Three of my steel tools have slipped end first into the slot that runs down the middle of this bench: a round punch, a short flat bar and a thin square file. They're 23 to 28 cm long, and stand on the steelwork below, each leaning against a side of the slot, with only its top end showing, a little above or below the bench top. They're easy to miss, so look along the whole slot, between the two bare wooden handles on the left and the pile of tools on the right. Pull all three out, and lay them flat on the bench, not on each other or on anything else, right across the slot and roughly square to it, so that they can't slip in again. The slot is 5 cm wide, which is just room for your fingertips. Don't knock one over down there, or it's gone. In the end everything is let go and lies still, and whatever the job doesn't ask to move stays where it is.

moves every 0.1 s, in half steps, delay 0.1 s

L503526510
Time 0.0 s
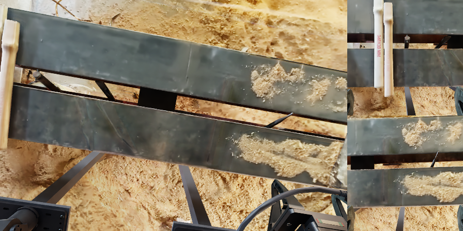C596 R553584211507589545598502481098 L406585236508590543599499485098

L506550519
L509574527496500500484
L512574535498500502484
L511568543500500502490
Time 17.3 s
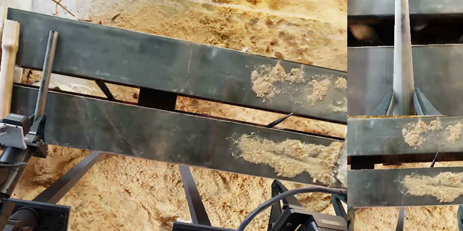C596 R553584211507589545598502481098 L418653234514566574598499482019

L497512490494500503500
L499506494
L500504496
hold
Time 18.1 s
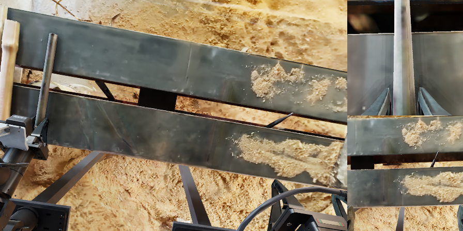C596 R553584211507589545598502481098 L417656232513569571598500482036

L501488510506500499500
L503488512508500497500
L503488510506500497500
L508466513
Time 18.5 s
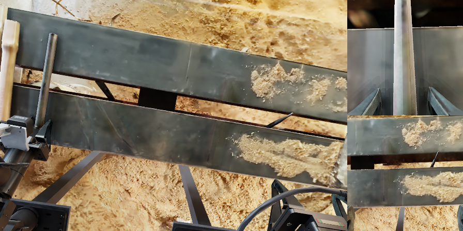C596 R553584211507589545598502481098 L417656231513570570598500482045

L512444513502500498500
L538420528492500501500
L561412539478500503500
L575444535464498504500
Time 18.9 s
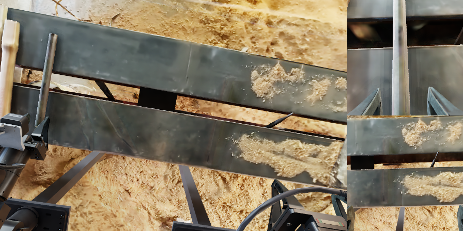C596 R553584211507589545598502481098 L421646235514568572598501480045

L566478526457492507500
L547512508455488510500
L547516508459488509505
L555512517463488507505
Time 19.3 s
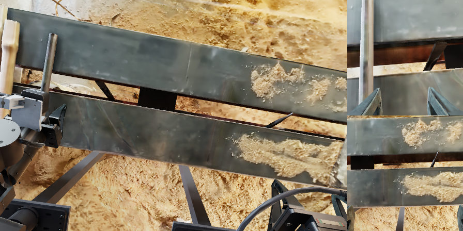C596 R553584211507589545598502481098 L434641242513580559597500478046

L555510521466490506500
L551514520468492506500
L542518513472492505500
L535520510475494507500
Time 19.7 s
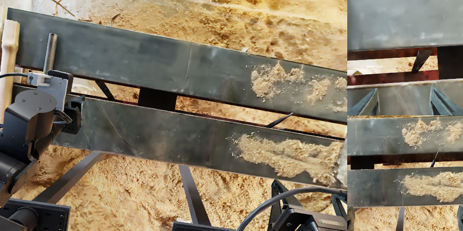C596 R553584211507589545598502481098 L445643248510589545598499480050

L531520504478494505500
L525514503482494504500
L516508498486496504500
L514508498488496503500
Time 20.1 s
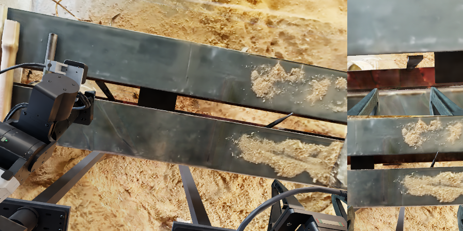C596 R553584211507589545598502481098 L449646250507592538598500481050

L512510497490496501500
L512514499490496501500
L512514499492498501500
L514514500492498501500
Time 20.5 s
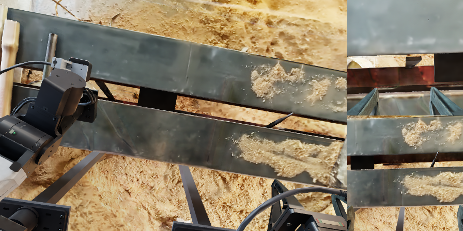C596 R553584211507589545598502481098 L450649251506594535598501482050

L516512500494498501500
L514506500
L510500499
L508496499
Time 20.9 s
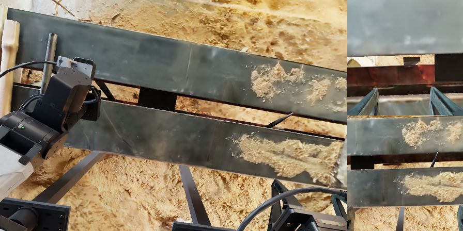C596 R553584211507589545598502481098 L451651251505594533598501482050

L508496501
L508496501
L508496501
L506498499
L501502496
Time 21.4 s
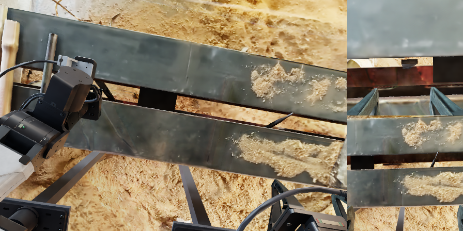C596 R553584211507589545598502481098 L452650251506594534598500482050

L499504494
L500502496
hold
hold
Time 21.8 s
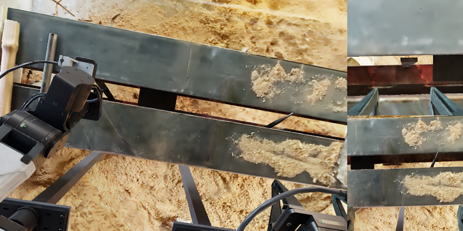C596 R553584211507589545598502481098 L452650251505594532598501483050

hold
hold
L503522506
L507544511
L510560515
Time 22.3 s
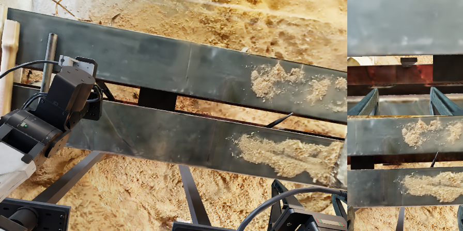C596 R553584211507589545598502481098 L452652251505595532598501483050

L510560515
L508550513
L505540509
L503534508
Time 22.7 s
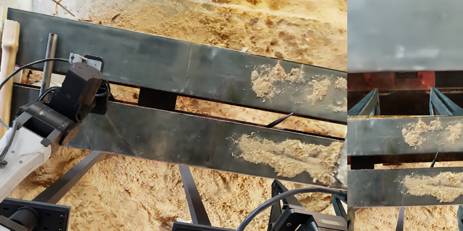C596 R553584211507589545598502481098 L453660253505595532598501483050

L502530504
L500528502
L498528500
L498528500
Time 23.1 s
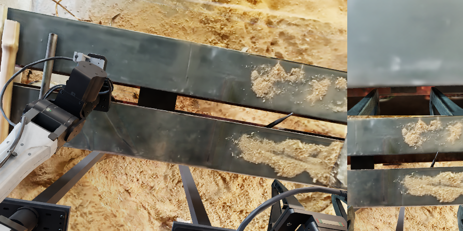C596 R553584211507589545598502481098 L454663255505594533598501483050

L498528498
L496524499
L496518497
L495512495
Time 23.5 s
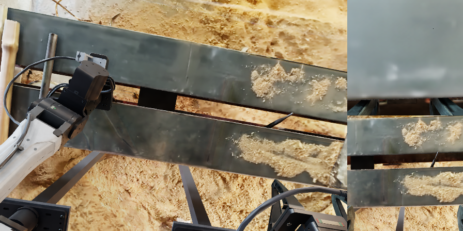C596 R553584211507589545598502481098 L455666255505594533598501483050

L495510495
L495510495
L496510497
L496510497
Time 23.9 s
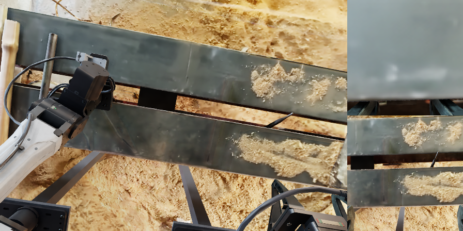C596 R553584211507589545598502481098 L455666255505594533598500483050

L496506497
L496504497
L498504496
L498502498
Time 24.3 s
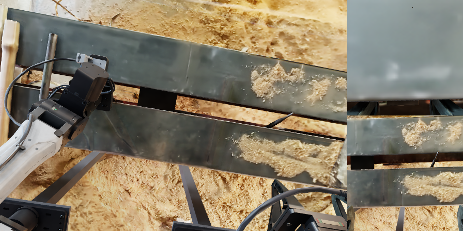C596 R553584211507589545598502481098 L454667255505594533598500483050

hold
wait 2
L500502498498502500460
L500502498498502500460
L500502496498502500467
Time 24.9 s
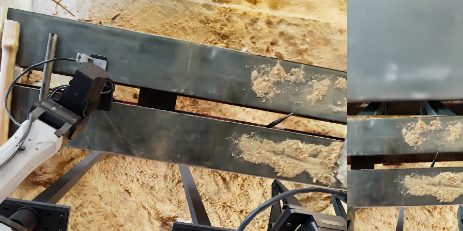C596 R553584211507589545598502481098 L455667255506594533598500482021

L498502496498500500479
L498502498498500500479
L498500498498500500479
L498478498
L498456498
L498418496504500500490
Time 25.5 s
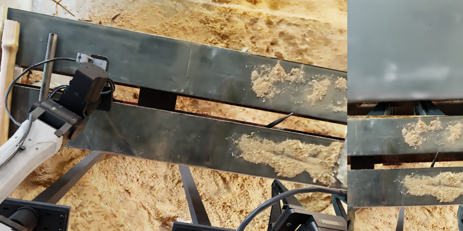C596 R553584211507589545598502481098 L455667255506594533598500482022

L497382492510500499490
L500346496516500496490
L505328507521500493490
L510322519523498493490
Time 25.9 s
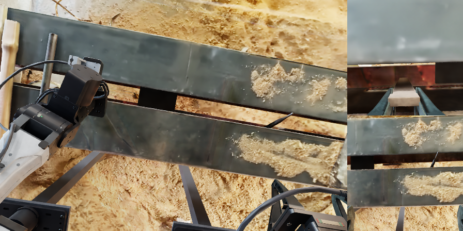C596 R553584211507589545598502481098 L452654251505595531598501482022

L513322525524498495490
L509324523522498497490
L502324518522498497490
L497324512520498498490
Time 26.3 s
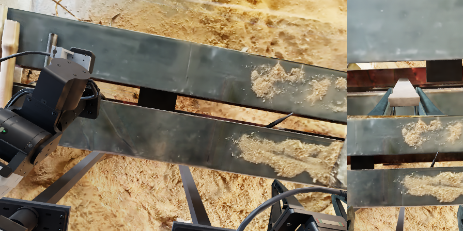C596 R553584211507589545598502481098 L455635254507593536598499481022

L495322507520498498490
L495320505520498498490
L494320503520498498490
L492342499516498500490
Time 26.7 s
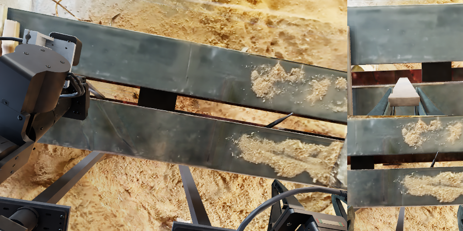C596 R553584211507589545598502481098 L455614256508592539598499481022

L492370497514498500490
L491422495508498503490
L492464497504498503490
L494480499506498503490
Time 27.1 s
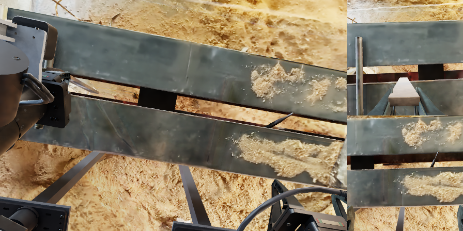C596 R553584211507589545598502481098 L455598256509590542598499481022

L499474506510498501490
L501466510514498498490
L501464512516498498490
L501466512514498496490
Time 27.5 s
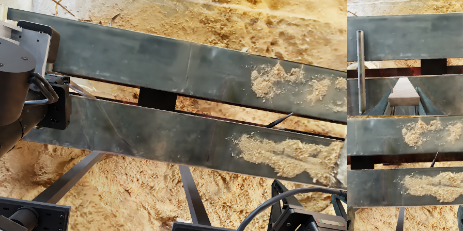C596 R553584211507589545598502481098 L454599254507591540598501481022

L501468512514498496490
L501470510511498495490
L503478506509498495490
L502482502506498497490
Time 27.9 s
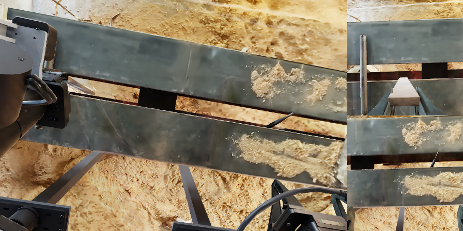C596 R553584211507589545598502481098 L454597256507590543598501482022

L500486500
L500490500
L498498498
hold
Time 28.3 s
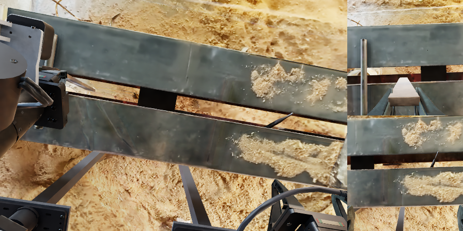C596 R553584211507589545598502481098 L455595256508589546598501482022

hold
hold
hold
L500502502508500497490
L501500508518500496490
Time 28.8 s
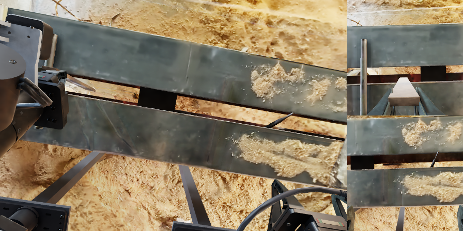C596 R553584211507589545598502481098 L455595256508588546598500482022

L502502514530500494490
L507504523539502493490
L512506535545502492490
L516506544551502492490
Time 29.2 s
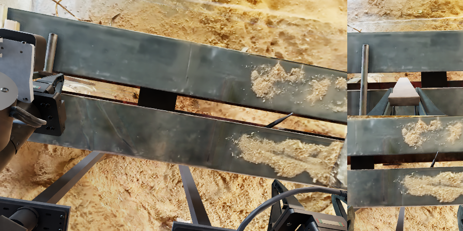C596 R553584211507589545598502481098 L453596255510581557599500483022

L518510550553502491490
L518512552553502491490
L518520550549502492490
L520526548545502490490
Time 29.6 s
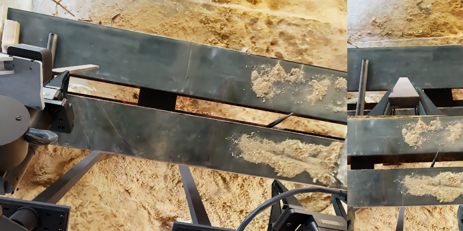C596 R553584211507589545598502481098 L454603258511569571598501483022

L519530540535502492490
L518528534529502492490
L514522516523502493506
L507532495516502496500
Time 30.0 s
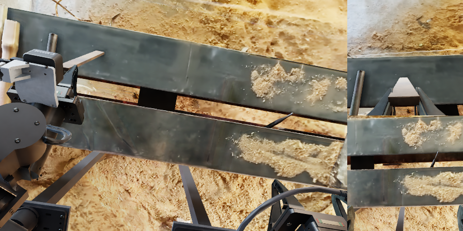C596 R553584211507589545598502481098 L454609261513561578599501483022

L502544464508502499500
L495554442
L496552450
L493566444490502503500
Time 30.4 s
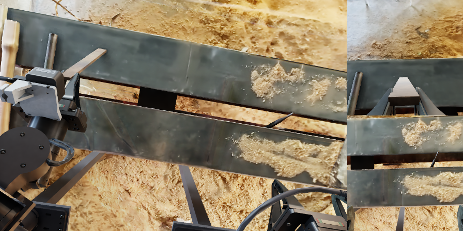C596 R553584211507589545598502481098 L454611255515553583598500483022

L491580441485502506500
L490590433483502506500
L487606427477504509500
L487620425473504511500
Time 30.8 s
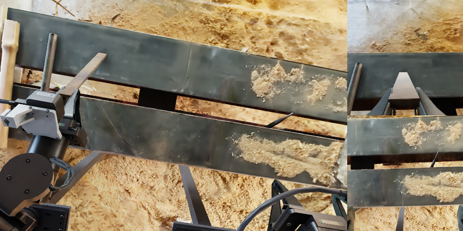C596 R553584211507589545598502481098 L453614248515551585599498484022

L487624429471504512500
L485638429467504514500
L484648431467504514500
L482638438469504514500
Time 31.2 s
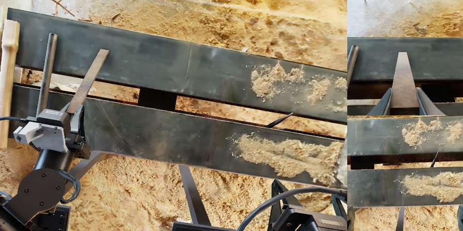C596 R553584211507589545598502481098 L453623241516555582599497483022

L483636446473502511500
L484626456477502511500
L485614462479502511500
L486602465481502508500
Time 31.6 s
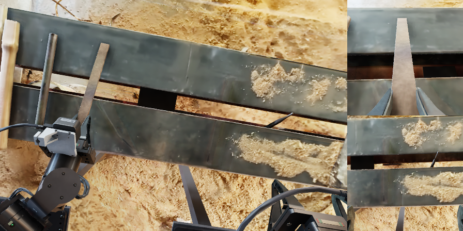C596 R553584211507589545598502481098 L451639234514562577598499482022

L489586473485500508500
L489582473487500508500
L489572473487502508500
L485566476487502508500
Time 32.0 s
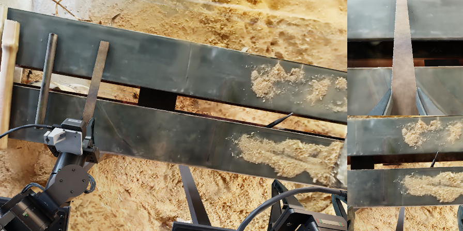C596 R553584211507589545598502481098 L451644233514563576599498483022

L485562478487502510500
L485566476485504510500
L485566474485504510500
L482566472485504510500
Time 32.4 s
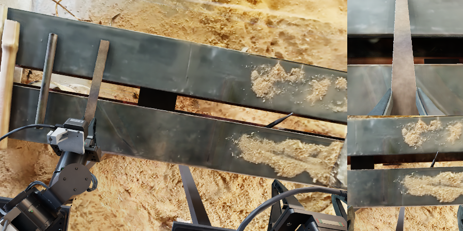C596 R553584211507589545598502481098 L452647233514563577599497484022

L483568474485504512500
L482566472485504512500
L483560474485504512500
L483552474485504510500
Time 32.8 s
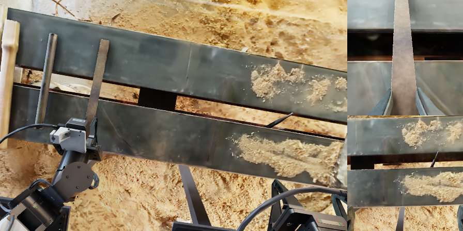C596 R553584211507589545598502481098 L452650233514563577599497484022

L483548474485504512500
L483548474485504512500
L483548474485504512500
L483544474487504510500
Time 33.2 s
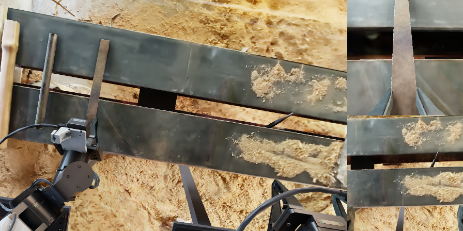C596 R553584211507589545598502481098 L452651233514563576599498483022

L485534478489502509500
L492520487493502505500
L497510494
L498506496
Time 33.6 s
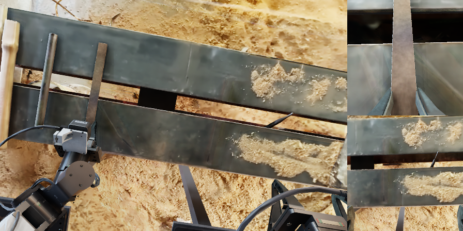C596 R553584211507589545598502481098 L450655230513567573598500483022

L498504496
L498504498
L500502498
R511522507 L500500500500500500528
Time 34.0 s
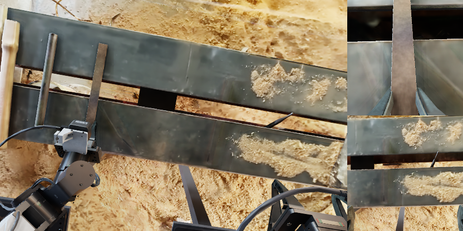C596 R553584211507589545598502481098 L450656229513568573598501482022

R524544513 L500500500500500500528
R535566520496500500486 L500480502500500500518
R541570525498498500486 L500464500
R542564533500496498492 L500452500
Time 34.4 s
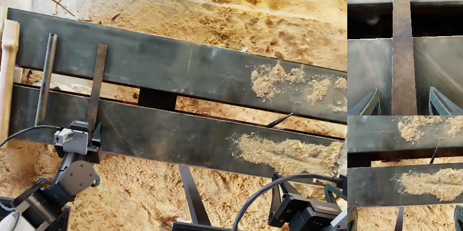C596 R557592211507591542598502479089 L449656229513569571598501482049

R545570537498494500486 L504428498500498498500
R545574539498494500486 L505410493498498498500
R545574537498494500492 L504404487496498499500
R545574535496494500486 L499410476490498501500
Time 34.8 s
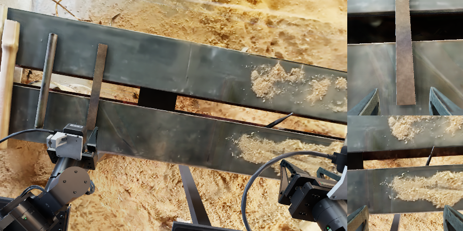C596 R563603215506592538598502479071 L449647227513570570598501481049

R545574537496494500486 L490422465485498506500
R545574535494494501492 L487428459483496506500
R544578531494494501487 L486436467486496504500
R544578529494496501488 L487446475490496503500
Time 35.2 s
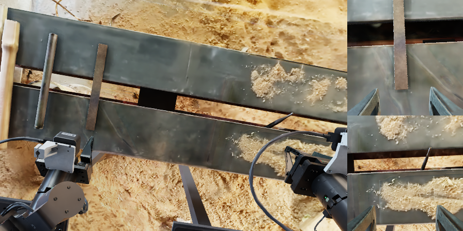C596 R570615219505594534598502480055 L449635223513575565598500480049

R542580527494496501494 L488454483494496503500
R542582527492496501493 L495462491
R541584525492496501493 L502466498
R539584521490496501500 L504470503505496493500
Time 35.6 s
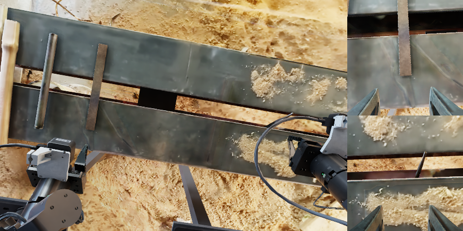C596 R577628223504595530598502480040 L447632219509580560598504481049

R536582518492496499500 L507470507507496493500
R530576512492496499500 L509468511509496491500
R525568509494498499500 L512466513509498491500
R521558506494498499500 L512470513509498491500
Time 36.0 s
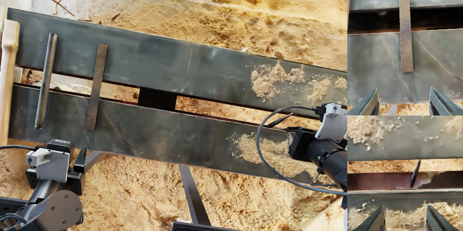C596 R581638226503596527598502481040 L447631218509580559598503481049

R516550502494498501500 L507480509507498495500
R512536499 L503490506
R508534497 L501496506
R505532495 L499496506
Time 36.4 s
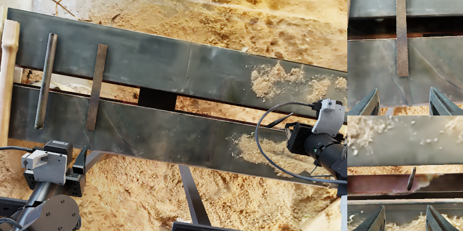C596 R584644227503597526598502482040 L448629219511578561598501481049

R503534494 L501496506
R501538492494500501500 L500498504
R501538490492500503500
R503538492492500503500
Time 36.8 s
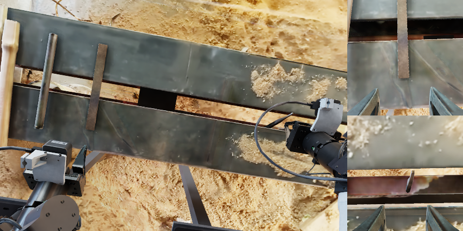C596 R584647228504597526598501482040 L448628220511577562598501482049

R501534492494500503500
R501528490
R501522490
R501518490
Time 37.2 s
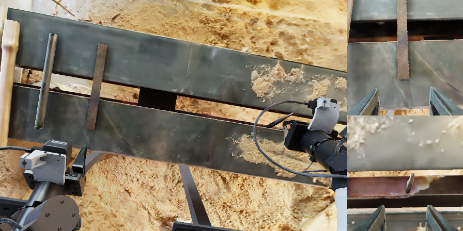C596 R585649228504597526598501482040 L448628220511577563598501482049

R499518490494500503500
R499518488494500503500
R499516490494498503500
R497512490
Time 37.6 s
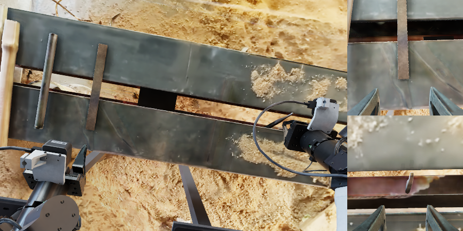C596 R585650227503597524598501482040 L448628220511577563598501482049

R497506494
R498502496
hold
hold
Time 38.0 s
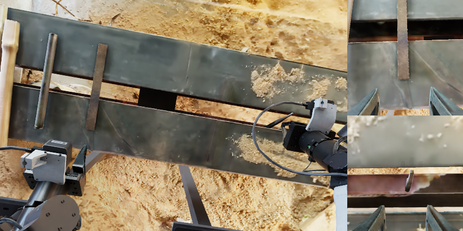C596 R585651227503597524598501482040 L448628220510577563598501482049

R506516503
R513532506
R514546512
R514544518
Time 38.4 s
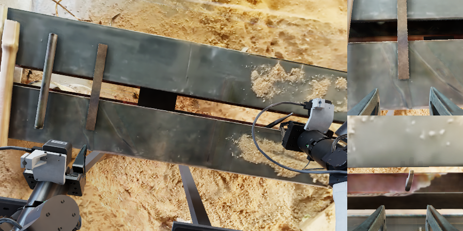C596 R585654227502598522598502482040 L448628220510577563598501482049

R511534521
R509526521505500495500
R506516517505500495500
R506514515
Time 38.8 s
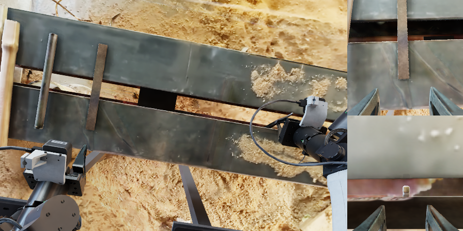C596 R586661228502598522598502482040 L448628220510577563598501482049

R504514514
R504516514
R502518514
R502518514
